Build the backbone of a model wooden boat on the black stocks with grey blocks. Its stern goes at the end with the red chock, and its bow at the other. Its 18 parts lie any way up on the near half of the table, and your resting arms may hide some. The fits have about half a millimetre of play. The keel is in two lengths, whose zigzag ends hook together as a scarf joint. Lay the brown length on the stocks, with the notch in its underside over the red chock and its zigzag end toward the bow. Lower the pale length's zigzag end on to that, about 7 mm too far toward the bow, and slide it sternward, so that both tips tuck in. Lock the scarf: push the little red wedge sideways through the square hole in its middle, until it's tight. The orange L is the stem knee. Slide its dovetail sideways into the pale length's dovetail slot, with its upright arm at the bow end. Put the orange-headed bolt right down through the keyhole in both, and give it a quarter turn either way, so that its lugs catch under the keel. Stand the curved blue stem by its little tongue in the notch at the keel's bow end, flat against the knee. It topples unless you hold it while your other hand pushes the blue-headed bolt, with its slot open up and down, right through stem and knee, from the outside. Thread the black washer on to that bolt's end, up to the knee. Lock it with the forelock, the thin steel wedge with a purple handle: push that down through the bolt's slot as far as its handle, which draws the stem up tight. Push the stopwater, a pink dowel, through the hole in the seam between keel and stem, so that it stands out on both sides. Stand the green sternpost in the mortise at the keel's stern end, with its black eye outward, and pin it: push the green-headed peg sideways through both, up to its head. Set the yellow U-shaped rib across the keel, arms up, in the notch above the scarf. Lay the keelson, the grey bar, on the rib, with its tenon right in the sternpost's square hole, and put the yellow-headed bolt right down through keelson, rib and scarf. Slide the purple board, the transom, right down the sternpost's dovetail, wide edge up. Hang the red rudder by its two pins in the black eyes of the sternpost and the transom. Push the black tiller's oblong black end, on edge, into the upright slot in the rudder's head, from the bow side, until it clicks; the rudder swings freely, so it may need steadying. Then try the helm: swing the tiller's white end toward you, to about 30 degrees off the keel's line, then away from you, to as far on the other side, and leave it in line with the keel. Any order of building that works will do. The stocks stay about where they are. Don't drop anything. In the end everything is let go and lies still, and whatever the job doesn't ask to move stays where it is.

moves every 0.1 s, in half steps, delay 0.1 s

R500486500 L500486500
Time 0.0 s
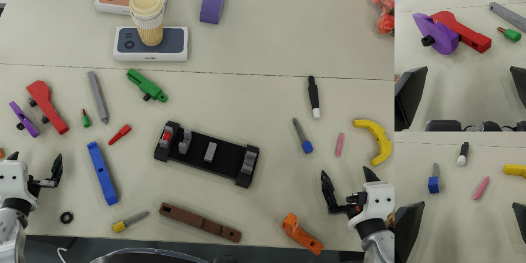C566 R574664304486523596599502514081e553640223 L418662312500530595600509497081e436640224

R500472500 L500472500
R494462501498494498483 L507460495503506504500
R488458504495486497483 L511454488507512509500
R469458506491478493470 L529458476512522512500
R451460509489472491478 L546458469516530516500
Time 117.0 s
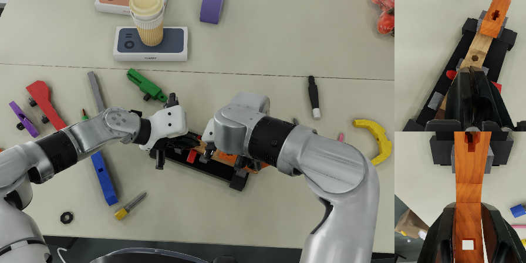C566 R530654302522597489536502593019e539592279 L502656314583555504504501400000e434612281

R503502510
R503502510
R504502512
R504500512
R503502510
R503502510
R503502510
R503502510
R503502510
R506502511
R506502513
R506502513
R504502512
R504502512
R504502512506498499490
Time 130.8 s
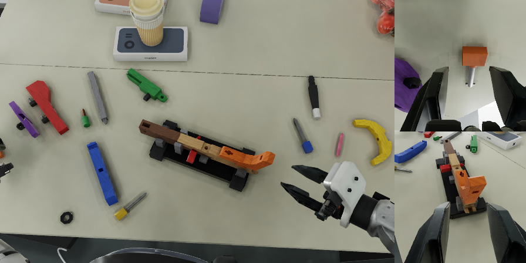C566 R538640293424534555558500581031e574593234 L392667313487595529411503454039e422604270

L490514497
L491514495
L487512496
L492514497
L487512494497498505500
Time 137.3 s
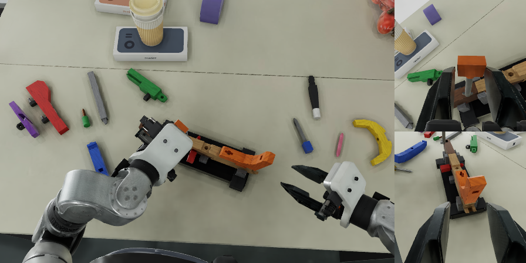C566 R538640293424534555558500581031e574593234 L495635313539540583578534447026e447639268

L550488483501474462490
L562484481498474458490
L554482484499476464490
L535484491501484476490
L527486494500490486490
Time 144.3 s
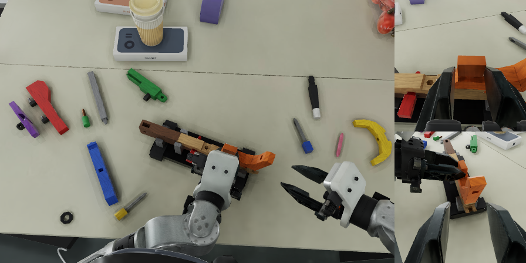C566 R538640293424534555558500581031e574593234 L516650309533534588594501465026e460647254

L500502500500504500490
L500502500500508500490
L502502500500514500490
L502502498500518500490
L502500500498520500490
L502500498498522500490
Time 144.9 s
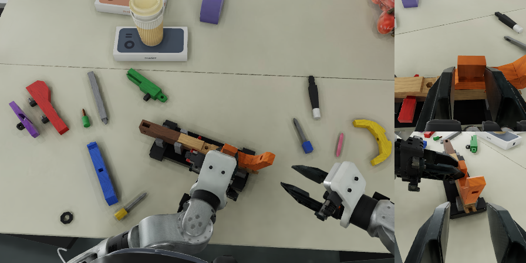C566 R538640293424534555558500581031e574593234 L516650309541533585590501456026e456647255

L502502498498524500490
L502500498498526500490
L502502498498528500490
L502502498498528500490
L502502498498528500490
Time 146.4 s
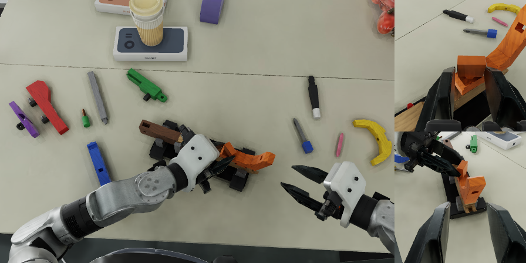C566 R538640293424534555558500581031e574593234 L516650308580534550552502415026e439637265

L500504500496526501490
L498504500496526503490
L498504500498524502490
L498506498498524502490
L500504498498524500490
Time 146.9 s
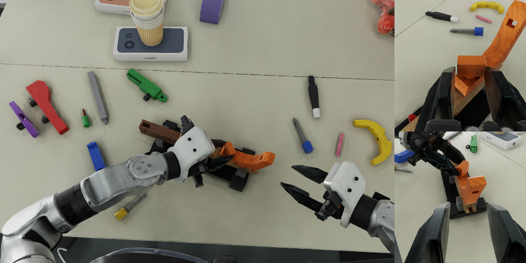C566 R538640293424534555558500581031e574593234 L516650308588534534536502407026e437633268

L498502500498524502490
L498502500498522502490
L498502500498522500490
L498502500498520500490
L498502500498520500490
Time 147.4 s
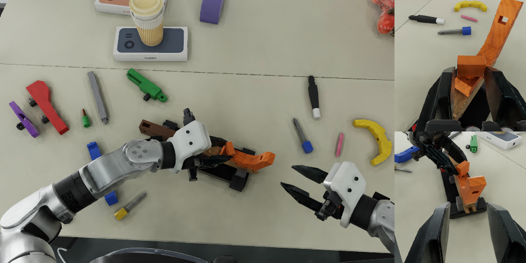C566 R538640293424534555558500581031e574593234 L516650308592534519520501402026e437631271

L498500502498520502490
L498500502498520502490
L498502500498518502490
L498502500498516500490
L498502500498516500490
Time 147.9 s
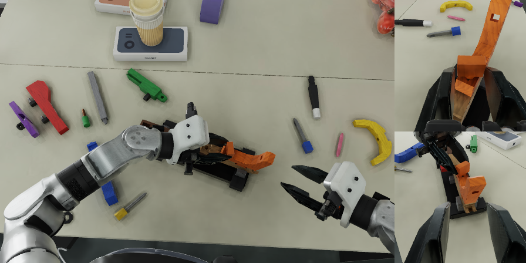C566 R538640293424534555558500581031e574593234 L516650308594534506506502400026e439629274

L498502502498516500490
L498500502498516502490
L498500502498514502490
L498500502498514502490
L498500502498514500490
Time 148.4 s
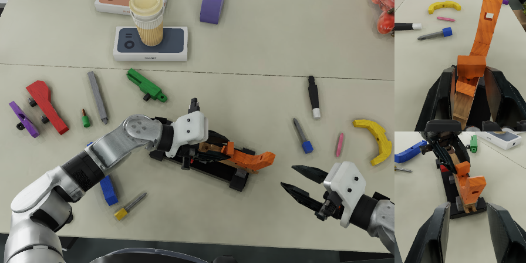C566 R538640293424534555558500581031e574593234 L516650308594534494494501400026e442628276

L498500502498514500490
L498500502498512500490
L498500502498512500490
L498500502498512500490
L498500502498512502490
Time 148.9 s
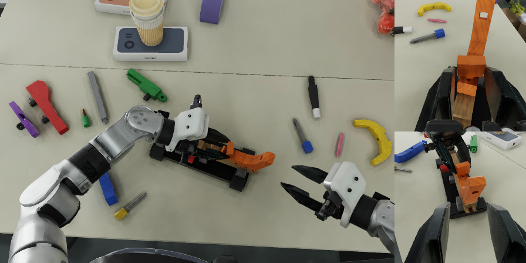C566 R538640293424534555558500581031e574593234 L516650308593534485483501401026e445627279

L498500502498512502490
L498500502498506500490
hold
hold
hold
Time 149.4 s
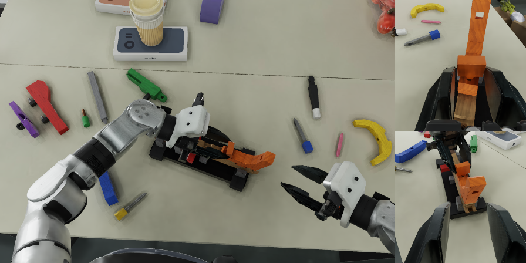C566 R538640293424534555558500581031e574593234 L516650308592534480478501402026e447627280

L498500502498504500490
L498500502498508502490
L498500502498510502490
L498500502500510502490
L498500502500508500490
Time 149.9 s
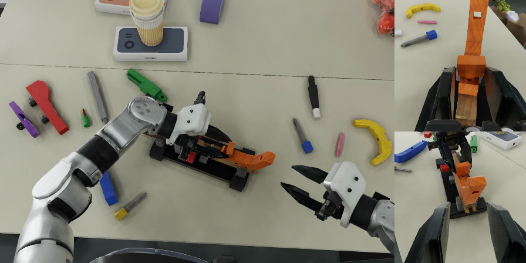C566 R538640293424534555558500581031e574593234 L516650308591534475473500404026e450626281

L498500502500508500490
L498500502500508500490
L498500502500508500490
hold
L498498502500504500490
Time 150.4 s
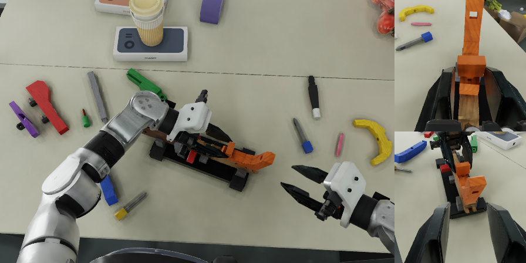C566 R538640293424534555558500581031e574593234 L516650308589534469467501406026e453625282

L500498502
hold
hold
hold
hold
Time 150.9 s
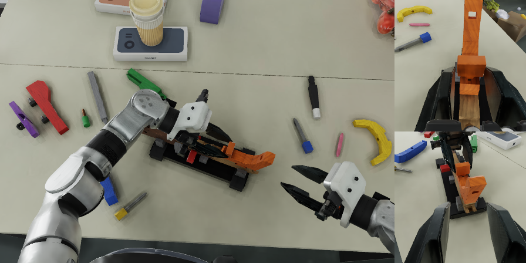C566 R538640293424534555558500581031e574593234 L516650308589534468466501406026e454625283

R519506493 L500500500500500500514
R537514489500498502500 L500500500500500500510
R558522482 L500498500500500500507
R568526481 L501488510503496495500
R553518487 L501488510503496495500
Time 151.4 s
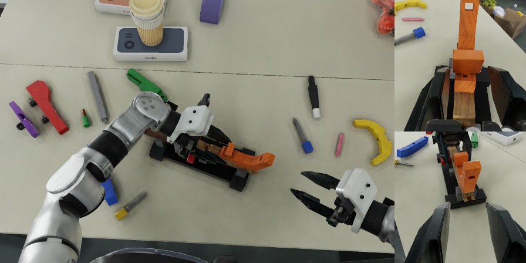C566 R546644290422533553557501582031e575596235 L516652307587536466464498407035e454625283

R545518490502504500500 L490484514
R543520488 L476480515
R537522489 L464480517
R529516494 L462480515502502500500
R516508498 L461484509509506507500
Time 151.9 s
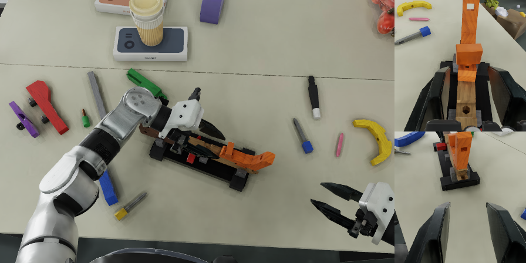C566 R553648287423532555558500582031e575600236 L511649309588535467465500406035e451624283

R510504499 L460490505514510514500
R504502499 L453496496521514523500
R504502499 L450504487524518529500
L443510482527520533500
L446512477527522533500e453462496
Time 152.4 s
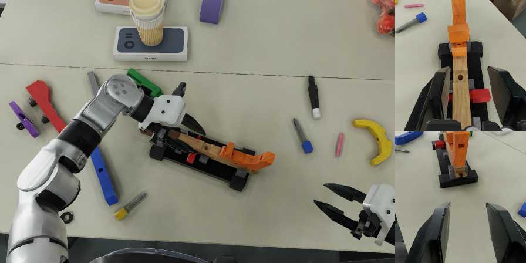C566 R554648287423532555558500581031e575601236 L500648309578553467457507410035e444619283

L444512477529522532500e453458494
L444512475528520530500
L448514475526520529500
L444514477528518530500
L445514481530518530500
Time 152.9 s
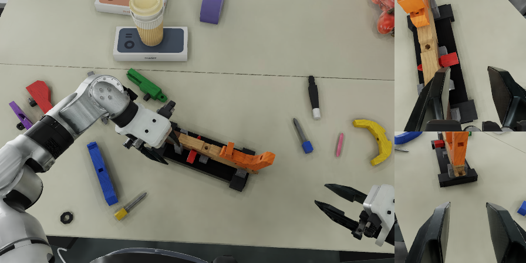C566 R554648287423533555558500581031e575601236 L487651304557576468441511420035e434611280

L443514482530518530500
L445516481530518530500
L443516482530518530500
L443516482530518530500e470464474
L443518482530518530500e472466474
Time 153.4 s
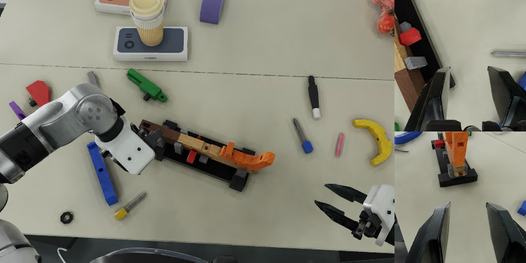C566 R554648287423533555558500581031e575601236 L474653299534592480427512433035e427605275

L443520482531516532500
L447522481531518532500
L447522485530518530500
L450522487528516528500
L463516493521510519500
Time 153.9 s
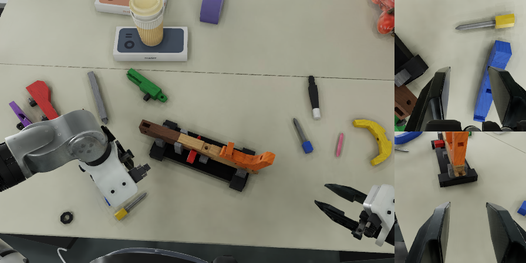C566 R554648287423533555558500581031e575601236 L462656294511599496416507446035e422600270

L471516496519510518500
L473516498517508518500
L471518498517508518500
L478512499512504511500
L482512500511504509500
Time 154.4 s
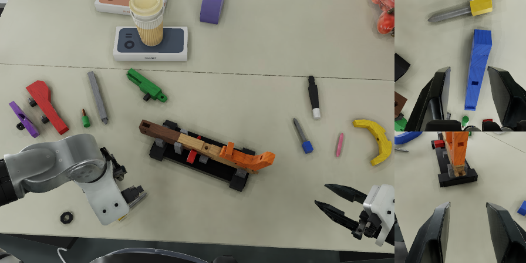C566 R554648287423533555558500581031e575601236 L457659293500600507412503453035e420599267

L484514502512504511500
L482516500512504512500
L486512502509502509500
L488512502507502507500
L488512504507502507500
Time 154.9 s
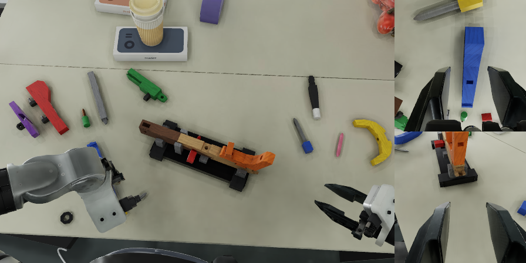C566 R554648287423533555558500581031e575601236 L456661292495599513410501457035e419599266

L488512504507502507500
L490512503505502507500
L492510501503500506500
L494508501
L492504499
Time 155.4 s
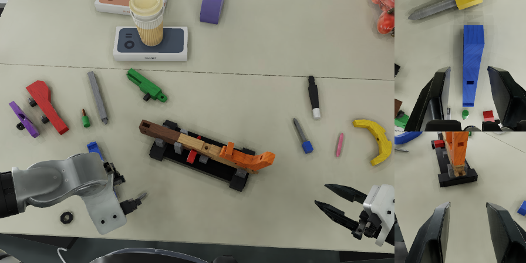C566 R554648287423533555558500581031e575601236 L455662293492598516409500458035e420600266

L492504499
L492504501
L492504501
L492502501
L496502501
hold
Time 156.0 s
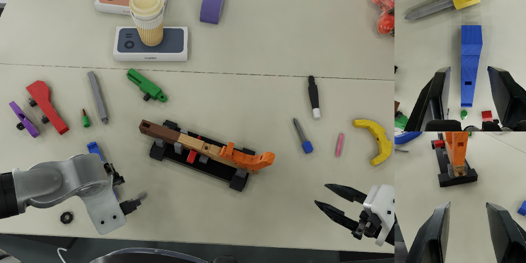C566 R554648287423533555558500581031e575601236 L455662293491598516409499458035e420600266

hold
hold
hold
L498514500
L498526502
L499522504
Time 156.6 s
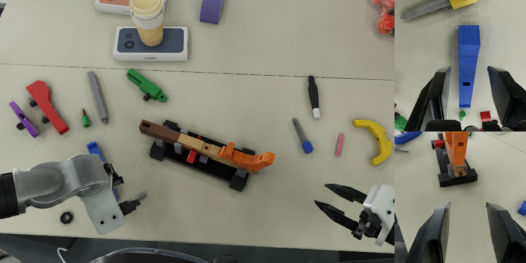C566 R554648287423533555558500581031e575601236 L453665292489598515410497457035e420601266

L503518508
L503518506
L503520504
L503516504
L503514506
